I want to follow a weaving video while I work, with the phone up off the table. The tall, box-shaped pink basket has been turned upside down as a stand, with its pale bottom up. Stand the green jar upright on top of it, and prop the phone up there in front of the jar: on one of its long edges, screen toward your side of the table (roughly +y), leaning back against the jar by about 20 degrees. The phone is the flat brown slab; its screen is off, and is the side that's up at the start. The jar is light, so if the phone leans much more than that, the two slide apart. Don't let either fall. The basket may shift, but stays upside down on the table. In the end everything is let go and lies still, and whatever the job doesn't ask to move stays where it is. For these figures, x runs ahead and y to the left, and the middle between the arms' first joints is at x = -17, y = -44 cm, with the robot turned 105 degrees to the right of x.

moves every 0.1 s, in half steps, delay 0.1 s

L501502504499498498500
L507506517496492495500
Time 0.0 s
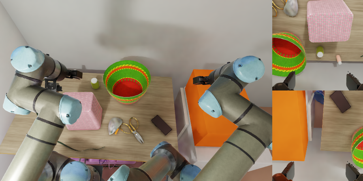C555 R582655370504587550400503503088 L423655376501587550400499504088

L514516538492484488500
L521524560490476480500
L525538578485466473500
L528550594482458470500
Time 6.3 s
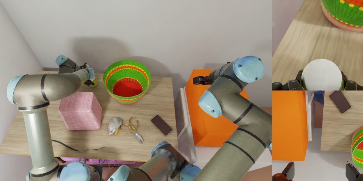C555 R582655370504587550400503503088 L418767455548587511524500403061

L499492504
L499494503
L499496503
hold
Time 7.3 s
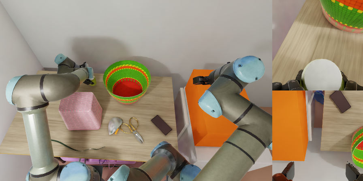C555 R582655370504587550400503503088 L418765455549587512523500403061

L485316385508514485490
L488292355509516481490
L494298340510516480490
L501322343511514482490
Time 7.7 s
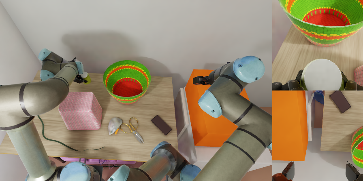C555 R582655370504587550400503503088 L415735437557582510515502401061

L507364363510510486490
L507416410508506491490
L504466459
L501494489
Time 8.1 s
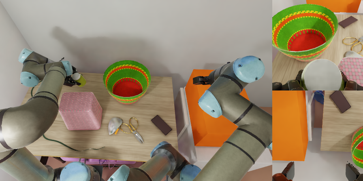C555 R582655370504587550400503503088 L416708412565575511509507401061

hold
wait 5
L495506449496506501490
L490516354493518504490
L490520316491522505490
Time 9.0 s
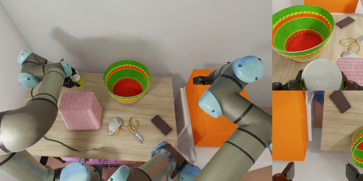C555 R582655370504587550400503503088 L416707408566575510508507401061

L496512382495516504490
L500504466
hold
hold
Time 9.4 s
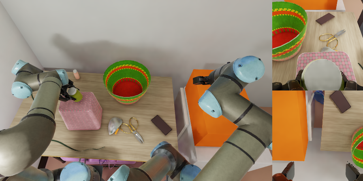C555 R582655370504587550400503503088 L415709385564577501497503400061

hold
L497504503501500504490
L494506502501500510490
L492508500502498514490
L494506500502498512490
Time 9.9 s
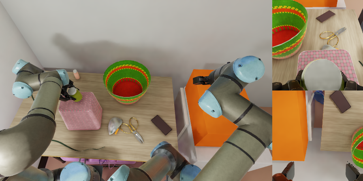C555 R582655370504587550400503503088 L414710386562578501497503400061

L496506499501500510490
L496506499501500510490
L497504499500500508490
L497504499
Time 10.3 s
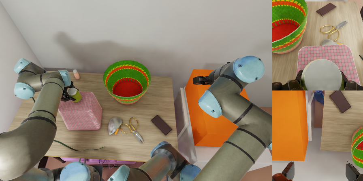C555 R582655370504587550400503503088 L413711386556583502498504400061

L500504500
L500504500
L500506500
L501508497
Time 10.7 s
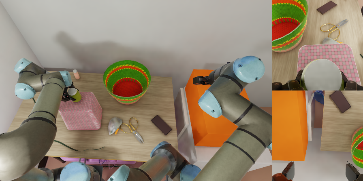C555 R582655370504587550400503503088 L413712386555584502498504400061

L501508497
L501508497
L500506500
L500508500
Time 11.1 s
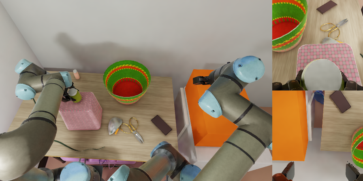C555 R582655370504587550400503503088 L413713386555584502498504400061

L500508500
L499506498
hold
hold
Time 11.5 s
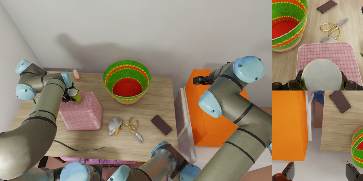C555 R582655370504587550400503503088 L413714386555584502498504400061

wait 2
L501502497500500500527
L499502498500500500527
L499502498500500500527
L500500500500500500520
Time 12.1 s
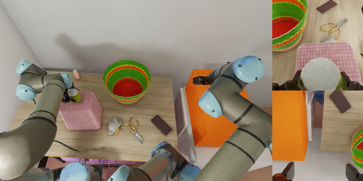C555 R582655370504587550400503503088 L413714386555584502498504400074

L496490499500500500507
L492480500
L488472502
L488470502
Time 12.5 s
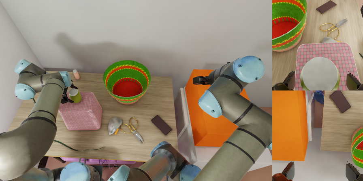C555 R582655370504587550400503503088 L412712386555584502498504400088

L487470500
L487470500
L487472500
L488472502
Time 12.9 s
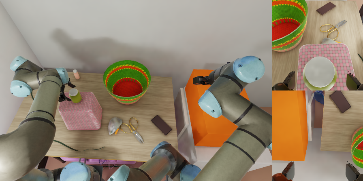C555 R582655370504587550400503503088 L410707385555583502498504400088

L488470502
L488470502
L487470500
L487472500
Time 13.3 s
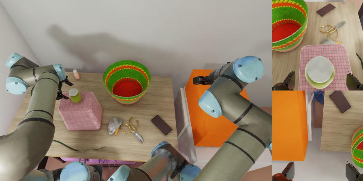C555 R582655370504587550400503503088 L408703386555583502498504400088

L492480500
L498490501
L500496500
hold
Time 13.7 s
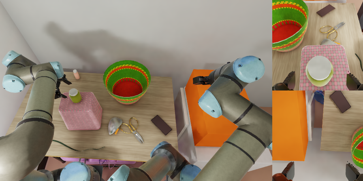C555 R582655370504587550400503503088 L407700385555584502498504400088

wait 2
L488490483494488495500
L460470439482456483500
L432446389469418468500
L425434360461396456500
L438436369463400455500
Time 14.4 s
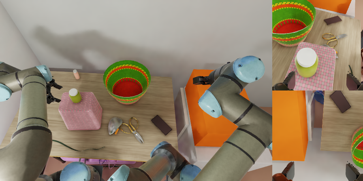C555 R582655370504587550400503503088 L400695376561578508522493403088

L462454407473428467500
L484478457486466483500
L499494490496492495500
L500500500
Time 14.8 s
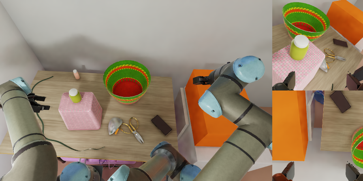C555 R582655370504587550400503503088 L392686357569567527560468427088

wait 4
R502510506498498501500
R509538520496494499500
R513580542489486499500
R512624559485480498500
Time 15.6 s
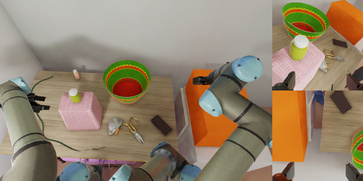C555 R583659372503588548400503501088 L392686357569567527560468427088

R503666570479474498500
R486702569476468497500
R462730560472464496500
R439748540471460494500
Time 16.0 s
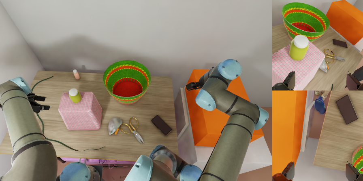C555 R582691384497593536402503483088 L392686357569567527560468427088

R418754513470460493500
R404748482472458490500
R397730453474460489500
R402704430474460489500
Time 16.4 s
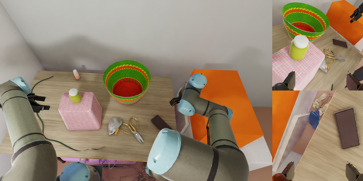C555 R567737386495598517410503458088 L392686357569567527560468427088

R413672418478464490500
R431636419481470491500
R449596430487478493500
R471556455491486497500
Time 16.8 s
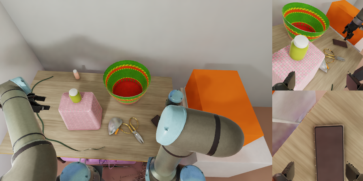C555 R552767371499600503421501439088 L392686357569567527560468427088

R487524479497494499500
R497506497
hold
hold
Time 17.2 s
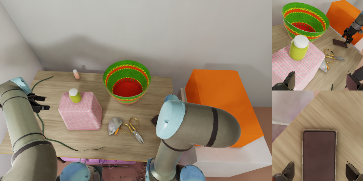C555 R549772367500600500424500435088 L392686357569567527560468427088

hold
R500510500
R501522502
R501530502
R502530499
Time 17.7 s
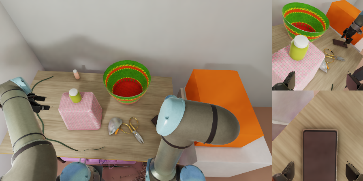C555 R549773368500600500424500435088 L392686357569567527560468427088

R501528497
R501528497
R500520500
R500516500
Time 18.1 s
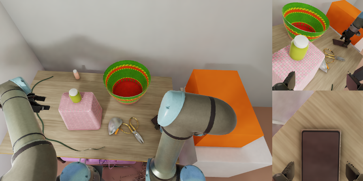C555 R550779368500600500424500435088 L392686357569567527560468427088

R500514500
R500514500
R499512498
R499506498
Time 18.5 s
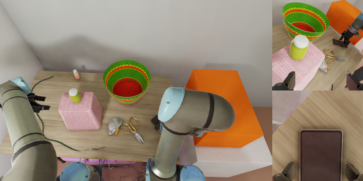C555 R550782368500600500424500435088 L392686357569567527560468427088

hold
R500500500498500501460
R500500500498500501460
R500500500500500500460
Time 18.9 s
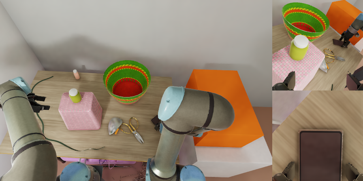C555 R550782367500600500424500435087 L392686357569567527560468427088

R500500500502500499460
R500500500500500500460
R500500500500500500460
hold
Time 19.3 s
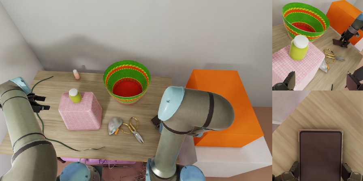C555 R549782368500600500424500435072 L392686357569567527560468427088

hold
hold
hold
R500488500
R500476500
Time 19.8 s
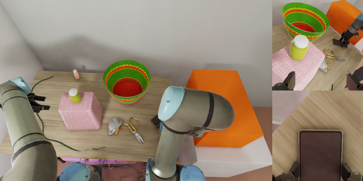C555 R550782368500600500424500435072 L392686357569567527560468427088

R501468502
R501468502
R501468502
R501466502
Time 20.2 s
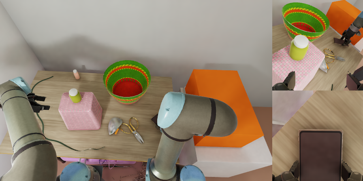C555 R549777367500600500424500435072 L392686357569567527560468427088

R501478502
R501490502
hold
hold
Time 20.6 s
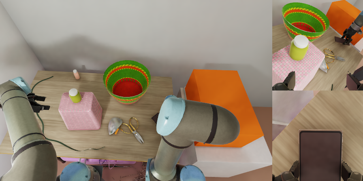C555 R549774367500600500424500435072 L392686357569567527560468427088

R488484514507488496490
R449438543531456486490
R390372570562418476490
R337310568583394470490
R312278536588392468490
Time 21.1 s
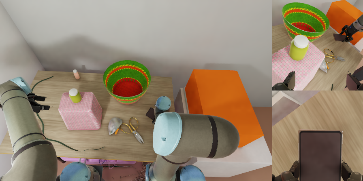C555 R537759376505596526450525417072 L392686357569567527560468427088

R325288498581410472490
R378350480558440484490
R445430484527474493490
R488484495506494498490
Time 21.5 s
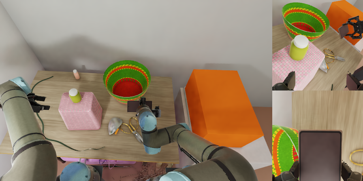C555 R509725377494574567500567426072 L392686357569567527560468427088

hold
hold
hold
hold
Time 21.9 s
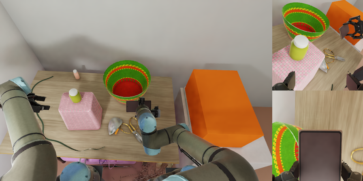C555 R508724377494574567501568426072 L392686357569567527560468427088

R478490511504494501490
R417464535515480502490
R328432558528462504490
R241412556540448506490
R185412526545440511490
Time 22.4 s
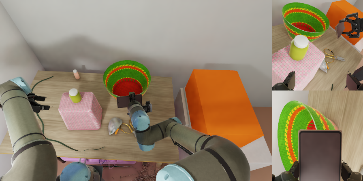C555 R488716384481565574511576436072 L392686357569567527560468427088

R287448502530460507490
R285460469528460510490
R273462439530460514490
R304470442524466511490
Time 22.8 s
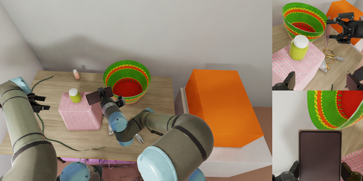C555 R443705384455546577521589459072 L392686357569567527560468427088

R359486439518476509490
R408492454513484507490
R422494459510486505490
R484500490
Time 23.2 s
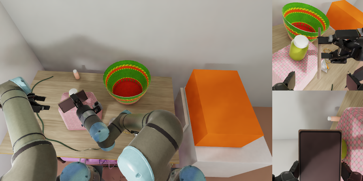C555 R415701373440533573521594474072 L392686357569567527560468427088

hold
hold
hold
L507510502500500500484
L512518505500500500484
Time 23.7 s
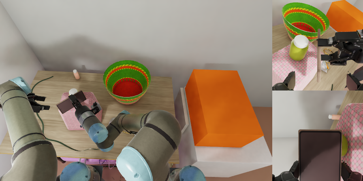C555 R414701372440533573521594475072 L392686357569567527560468427088

L519524507500500500469
L519522507500500500483
L514514504500500500485
L512512505500500500484
